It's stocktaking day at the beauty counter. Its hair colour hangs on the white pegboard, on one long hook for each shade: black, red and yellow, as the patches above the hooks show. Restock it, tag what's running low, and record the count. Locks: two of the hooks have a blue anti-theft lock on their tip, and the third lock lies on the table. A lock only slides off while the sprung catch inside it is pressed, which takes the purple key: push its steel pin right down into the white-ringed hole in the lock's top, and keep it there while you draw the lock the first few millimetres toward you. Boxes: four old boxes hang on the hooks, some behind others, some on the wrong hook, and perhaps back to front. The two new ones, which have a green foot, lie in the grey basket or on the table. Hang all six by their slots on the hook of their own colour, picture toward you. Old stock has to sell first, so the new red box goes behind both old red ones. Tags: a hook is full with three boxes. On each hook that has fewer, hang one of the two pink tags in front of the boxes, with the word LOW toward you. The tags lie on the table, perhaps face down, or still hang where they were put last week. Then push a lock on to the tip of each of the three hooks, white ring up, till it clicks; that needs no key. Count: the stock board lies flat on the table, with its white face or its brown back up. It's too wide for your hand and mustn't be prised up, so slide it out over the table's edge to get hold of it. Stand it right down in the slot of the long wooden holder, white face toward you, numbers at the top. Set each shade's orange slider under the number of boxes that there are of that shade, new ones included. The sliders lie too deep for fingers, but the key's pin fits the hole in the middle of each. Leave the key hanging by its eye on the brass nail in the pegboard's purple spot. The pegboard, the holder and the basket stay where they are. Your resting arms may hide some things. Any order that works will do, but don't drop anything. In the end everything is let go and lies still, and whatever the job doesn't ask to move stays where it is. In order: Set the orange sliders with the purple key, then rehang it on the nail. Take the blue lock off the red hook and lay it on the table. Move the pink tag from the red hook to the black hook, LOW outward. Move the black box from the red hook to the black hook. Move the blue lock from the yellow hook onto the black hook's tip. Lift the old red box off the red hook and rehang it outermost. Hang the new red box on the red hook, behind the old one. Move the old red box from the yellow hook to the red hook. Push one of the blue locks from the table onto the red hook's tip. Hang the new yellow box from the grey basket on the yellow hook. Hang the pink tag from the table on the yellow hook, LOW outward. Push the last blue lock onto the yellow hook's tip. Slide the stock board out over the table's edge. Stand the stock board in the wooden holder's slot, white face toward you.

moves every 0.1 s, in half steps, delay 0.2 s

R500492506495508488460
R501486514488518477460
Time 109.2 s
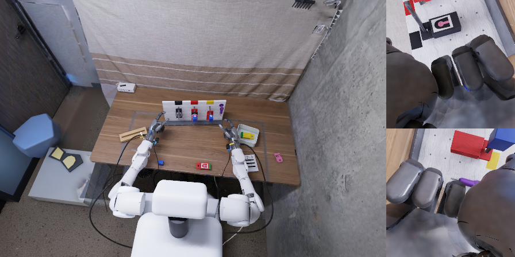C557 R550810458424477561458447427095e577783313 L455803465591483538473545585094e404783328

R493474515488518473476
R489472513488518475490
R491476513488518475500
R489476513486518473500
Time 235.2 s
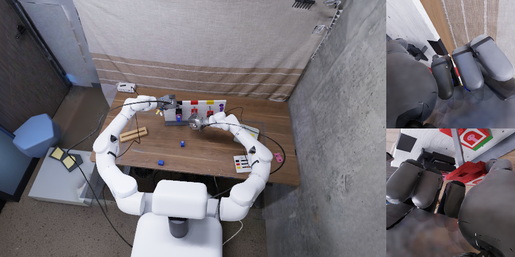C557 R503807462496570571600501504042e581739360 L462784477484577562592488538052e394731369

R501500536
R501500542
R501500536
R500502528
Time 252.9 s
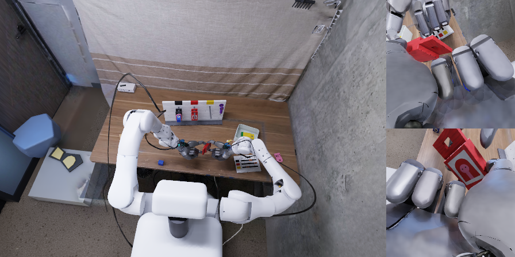C557 R523803411413518546500407536042e608746318 L513800405599497512507592462053e439680374

R491502489501508516490 L458502499481468491487e470502502
R480502477500514530490e517486453 L472506504475470490487e470508504
R480516471496518530490e512492451 L477508510475472490500
R478518480496518530490 L475514512473472492500
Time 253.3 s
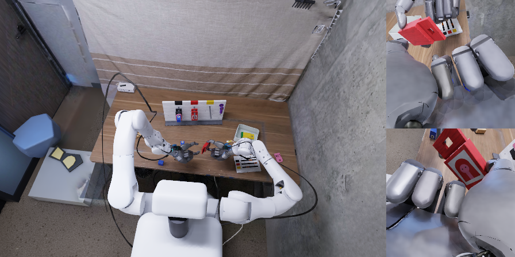C557 R521801410414507551513407535042e609746315 L506800405594494532521587454043e432680374

R479518488494518533490 L471516512473472492500
R482518495492520531490 L471516514473470492500e428528503
R484518503490522531490 L467520513473470492500e416534500
R481516507490520531490 L471516512473470488500
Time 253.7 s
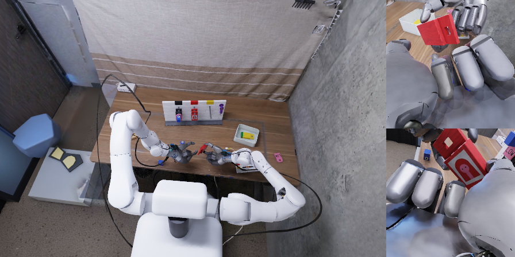C557 R516803409424488564542416534042e609749308 L500803409584498554537574444043e422684375

R483520513488520529490e479550484 L471518510473470488500
R483520519488522529490e475554484 L467522511473472490500e429538489
R486516527488522529490 L463526509473472492500e419542484
R486516529486522529490 L463522513473468490500
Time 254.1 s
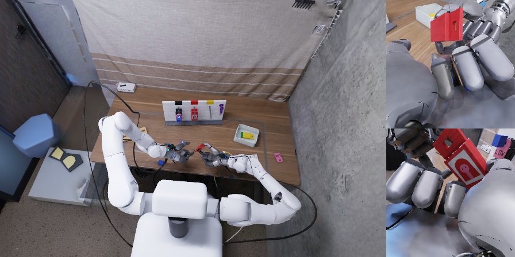C557 R513805411436478574561428532042e606755306 L495807410574504567551562441043e411689375

R486520533484522529490 L469522508475470490500
R485522535484520529490 L470524502473472490500e440542478
R485522541482520527490 L468528502473472490500e434546473
R485520547482520525490 L469524508473468488500
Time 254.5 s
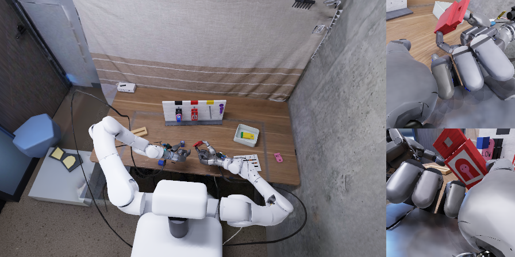C557 R510807419454474585580447528042e600765306 L487812412559514580567548443043e400696372

R486516551482520525490 L473524508473470490500
R488516555482520527490 L475524508475472490500e458538475
R486518557480518526490e441552510 L475524510475472490500e454540471
R489520561480518526490e432554509 L475524512473470490500
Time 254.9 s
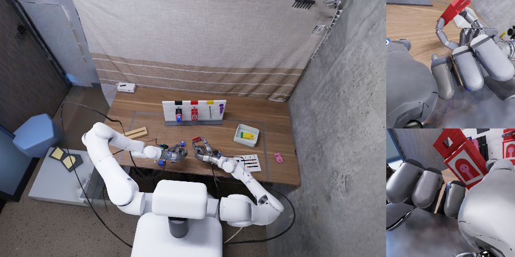C557 R507810429471479593592467521042e592774308 L481817414542526587581533451043e391703368

R493516567478520526490 L479520514475472490500
R495520569478520524490 L479520516475472492500
R491512573480518522490e426534526 L481518517475474492500e481524485
R491514573480516522490e410538525 L485514519477476492500e483524487
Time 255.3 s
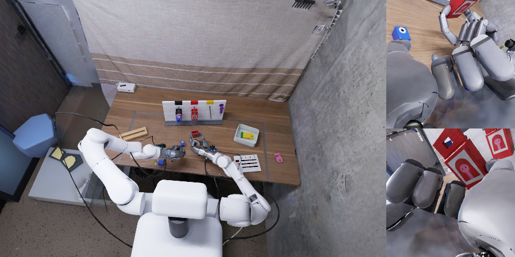C557 R504814442487490599599488512042e579782312 L476822417525541588592519465043e386709364

R502508552487512515490 L491508515485482493500
R508510550492508507490 L493508519485482493500
R504504556496504504490e455502537 L490512521479478494500
R497500542e452506528 L491508519488484495500
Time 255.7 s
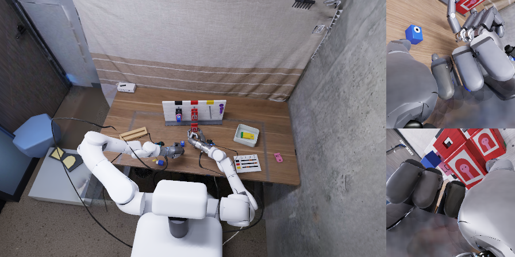C557 R503816453496499600600499504042e567787317 L473825420514552584597511477043e384712363

R503500518 L494506523486484495500
R508502505 L492508525479478494500
L496502526488484495500
Re465512491 L500502520492490495500
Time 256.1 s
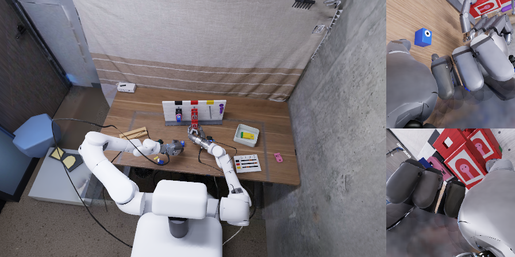C557 R503816458496500600600501504042e560787320 L471827425503563578600504492043e385713364

Re455514487 L497504516492492497500
R506500500 L497502518492492499500
R508506499 L499500516494492496500
R500506498 L501500516494492496500
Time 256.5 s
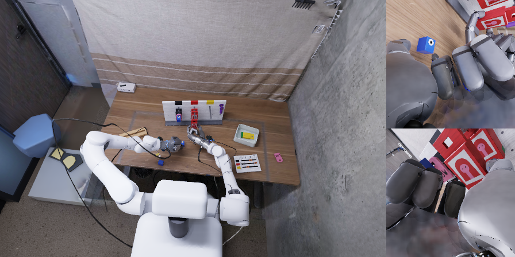C557 R503815459496499600600501504042e557788320 L470827428500567574600502498043e386713365

R496504498e455510491 L499502514492492499500
Re451510490 L501500514494494498500
R506500500 L503498508
R506504500
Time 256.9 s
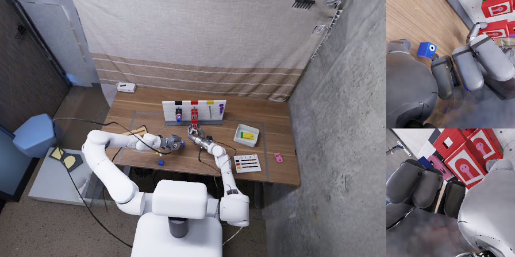C557 R502815458496499600600501504042e554789319 L469828431497570571600501503043e387713365

R498504498
R496502498
hold
hold
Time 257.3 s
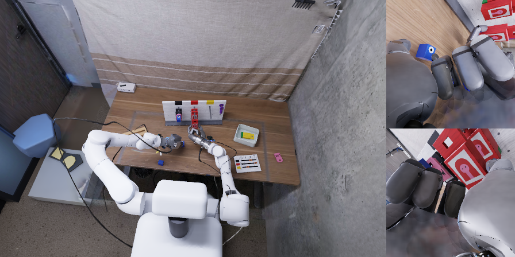C557 R503816458496499600600501504042e552789319 L469828432497570571600501504043e387713366

hold
hold
hold
hold
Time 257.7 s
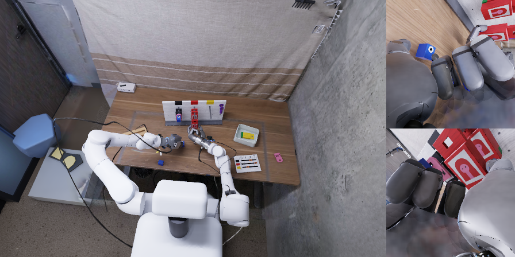C557 R503816458496499600600501504042e551789319 L469828431497570571600500504043e387713366

R500498504
R501498508
R501496512
R501492514e481498509
R501492516e477498512
R503492520
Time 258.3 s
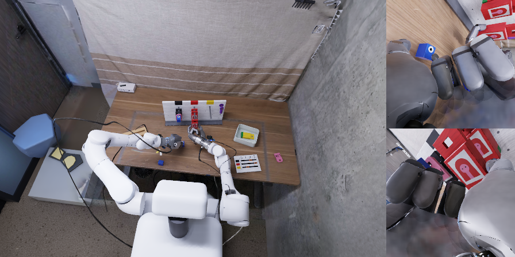C557 R503816459496500600600500504042e551789320 L470828431497570571600500504043e387713366

R506494526
R502496528
R500496528
R500496528
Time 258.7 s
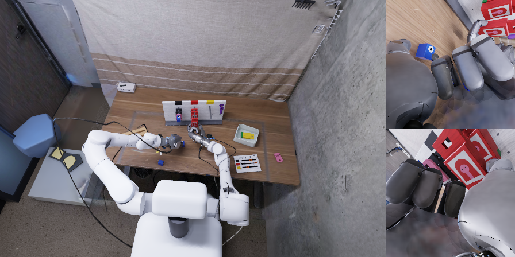C557 R503816463496500600600501504042e548788324 L470828431497570571600500504043e387713366

R500496524
R500498520e488492521
R499500518e487492519
R503498520
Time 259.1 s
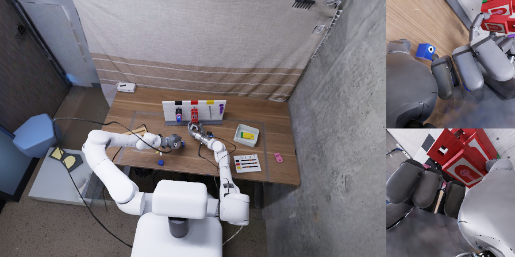C557 R503816467496499600600500504042e548786329 L470827431497570571600500504043e387713366

R503500520
R503500514
R501494508
R502492506
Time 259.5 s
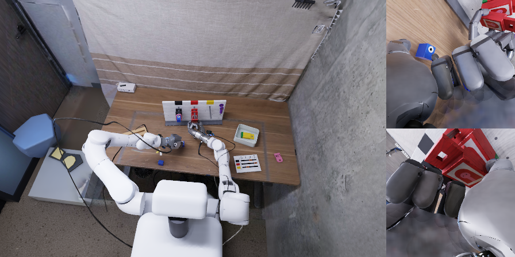C557 R503817470496500600600501504042e547784331 L470828431497570571600500504043e387713366

R502492506
R500492506
R500492504
R502492504
R502494504
R500494502
R500494502
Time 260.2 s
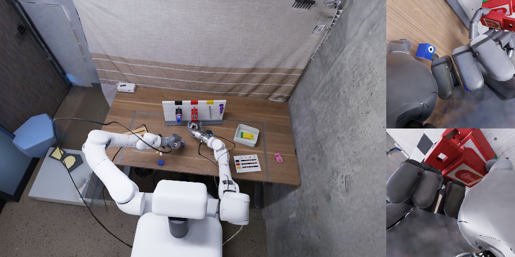C557 R503817470496500600600500504042e547784332 L470827431497571571600500504043e387713366

R500496502
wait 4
R501500488494500500490
R502500476490500501490
R502502472480500500490
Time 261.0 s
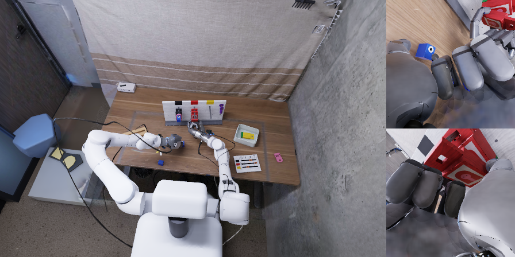C557 R503815469496502600600501504042e546785330 L470827431497571571600500504043e387713366

R500512472470500498490
R498504476468500500490
R500500478468500500490
R500502480470500500490
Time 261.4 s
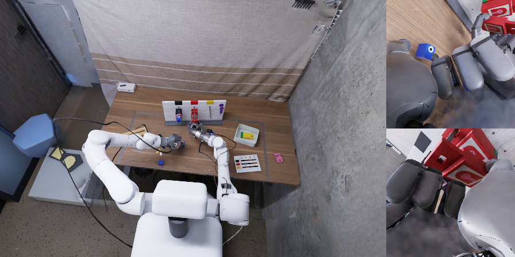C557 R503815465496519598600501504042e545787327 L470827431497571571600500504043e387713366

R501502482474498500490e517494511
R499500488480498500490e525494514
R501502486480498498490
R495504480476498500490
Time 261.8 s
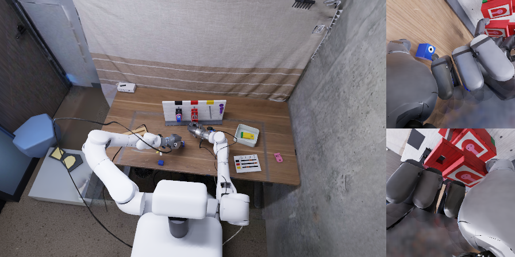C557 R504815462496538592600503504042e545786329 L470827431497571571600500504043e387713366

R499500486478500500490
R499500492488498499490
R500504496
R500510494
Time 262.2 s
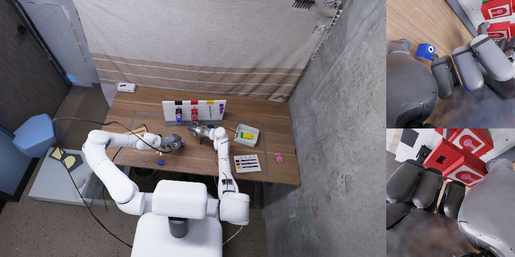C557 R503814461495547588600504504042e547784332 L470827431497571571600500504043e387713366

R500512494
R500512494
R500512494
R500508494
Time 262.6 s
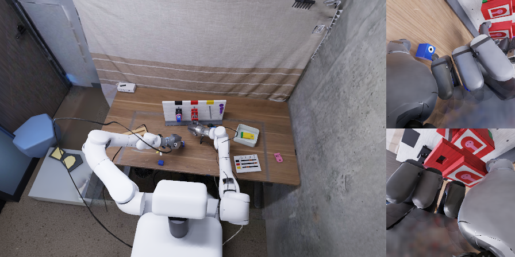C557 R503814461495548588600503504042e548784333 L470827431497571571600500504043e387713366

R502506496
R502504498
hold
hold
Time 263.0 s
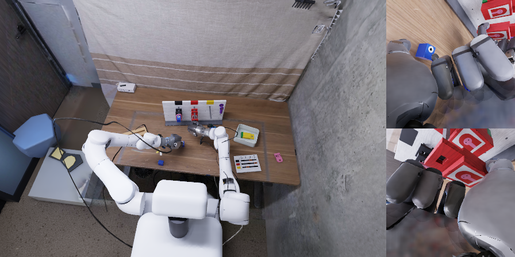C557 R503815460495548587600503505042e548784333 L470827431497571571600500504043e387713366

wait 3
R500502502
R498502506
R499502510
R497496514
R497494510
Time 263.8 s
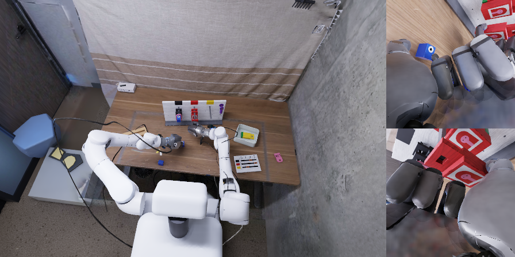C557 R503817461495549587600503504042e548784333 L470827431497571571600500504043e387713366

R496494506
R496494502
R496494502
R496494502
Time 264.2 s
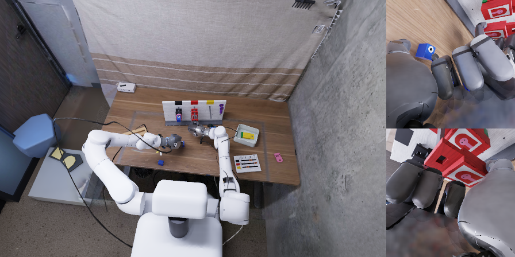C557 R503816461495549587600503504042e548783334 L470827431497571571600500504043e387713366

R496494502
R496494502
R498496502
R498496502
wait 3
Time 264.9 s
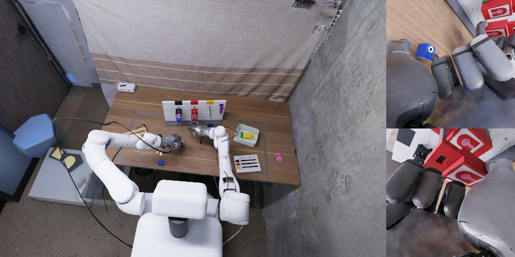C557 R503816462495549587600503505042e548783334 L470827431497571571600500504043e387713366

hold
R502500500
R502498502
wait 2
R502502502
R500502506
R501500508
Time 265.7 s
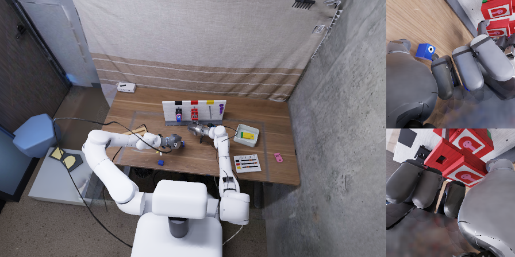C557 R503815462495549587600503505042e548783335 L470827431497571571600500504043e387713366

R501498510
R499498510
R499500510
R499500512
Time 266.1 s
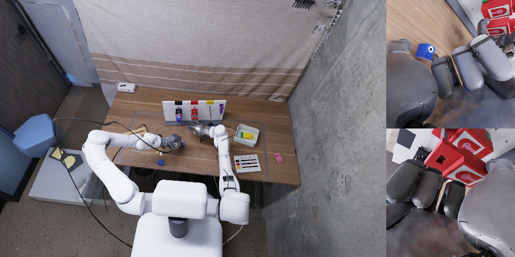C557 R503815464495549587600503505042e548782336 L470827431497571571600500504043e387713366

R499500514
R499500516
R499500516
R501500512
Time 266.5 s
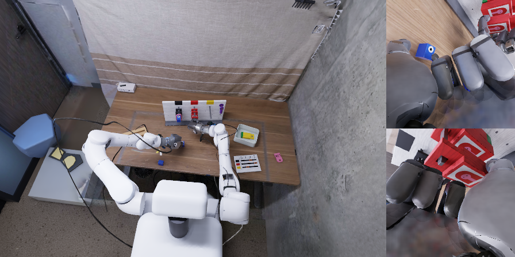C557 R503816466495549587600503505042e548781338 L470827431497571571600500504043e387713366

R500500506
hold
hold
hold
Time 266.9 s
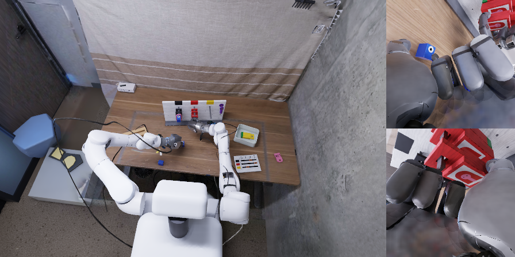C557 R503816467495549587600503505042e548779339 L470827431497571571600500504043e387714365

hold
Le485522487
Le470544472
L498500504e465558465
L498500504e467564460
L492500503e469568456
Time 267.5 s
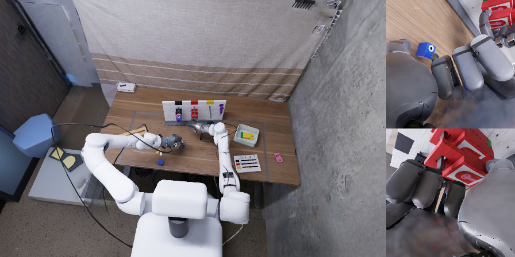C557 R503816468495549587600503505042e548779339 L470827431498571571600500503043e384719362

L482506501e470574452
L474508502e472580448
L474506504e476592442
L476502506e479606435
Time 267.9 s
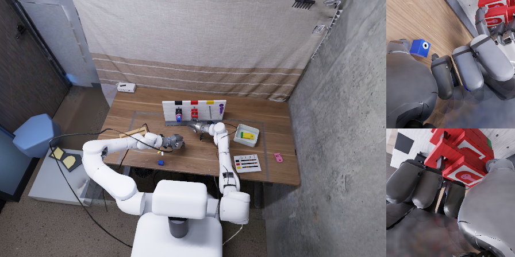C557 R503816468495549587600503505042e548779339 L473827431499571570600498503043e381728358

L470502506e482620425
L465504509502496506500e488634417
L457504509502496506500e493648408
L449504512503494508500e495640410
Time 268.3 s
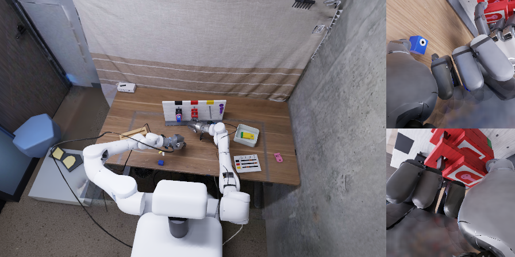C557 R503816468495549587600503505042e548779339 L476827430502571570600497501043e381735356

L441504512503494508500e494628414
L433506515503492508500e492616416
L425508516501490510500e490602421
L419508516501488510500e488590425
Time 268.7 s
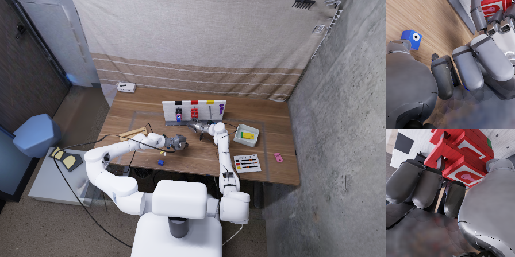C557 R503816468495549587600503505042e548779339 L480826429504571570600496498043e381741354

L415510518501488510500e489578431
L411510519501488512500e487566435
L411512517501488512500e486554441
L411512517501488512500
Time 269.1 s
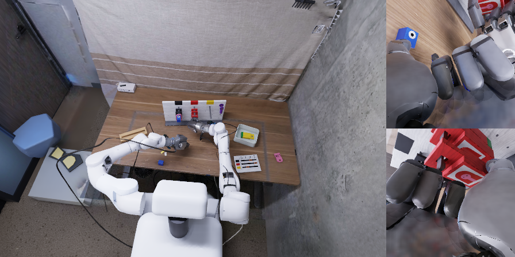C557 R503816468495549587600503505042e548779339 L480826430505571571600495498043e381746351

L415512516501488512500
L425512514501490512500e487526463
L437508513501492512500e491526467
L437510511501494510500
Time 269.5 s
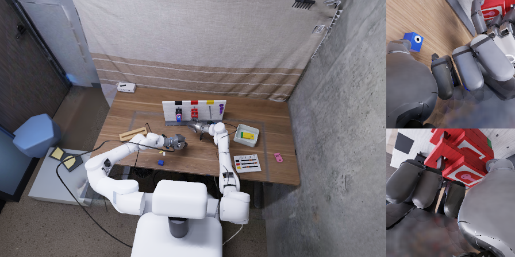C557 R503816468495549587600503505042e548779339 L478826430503571570600496500043e381749348

L433510513503494512500
L429512515503492512500
L453504510501494508500
L473496510
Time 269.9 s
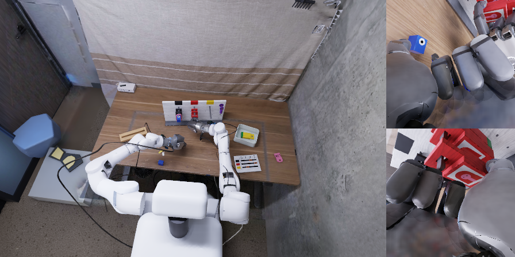C557 R503816468495549587600503505042e548779339 L473828430500571570600498502043e381751346

L485492511
L490496507
L494500502
hold
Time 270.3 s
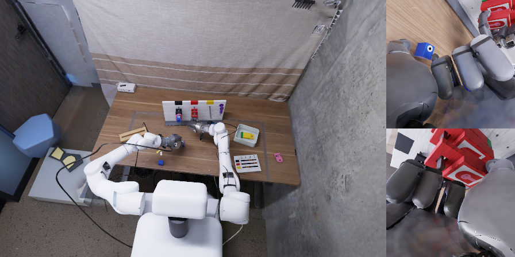C557 R503816468495549587600503505042e548779339 L470828432498571571600500503043e380751345

hold
hold
R500500500500500500516
R500500500500500500516
R500500500500500500512
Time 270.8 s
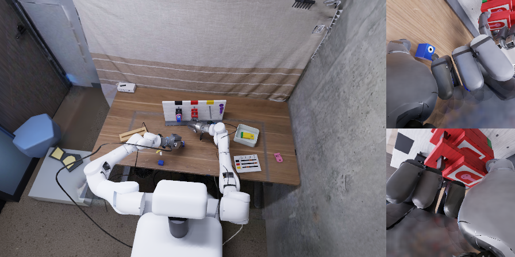C557 R503816468495549587600503505042e548779339 L470828432498571571600500503043e380752345

hold
hold
hold
hold
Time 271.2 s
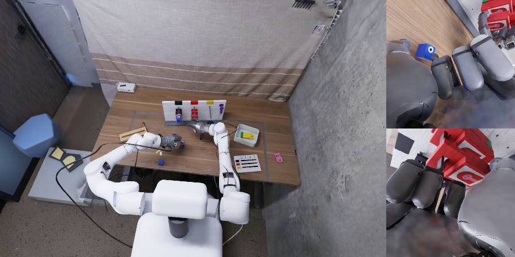C557 R503816468495549587600503505052e548780339 L469828432497571571600500503043e381752345

R501494488 L530506496
R500488476 L560512494
R502488470 L581514490
R504496480 L554508494
R504492474 L522502498
R505486460
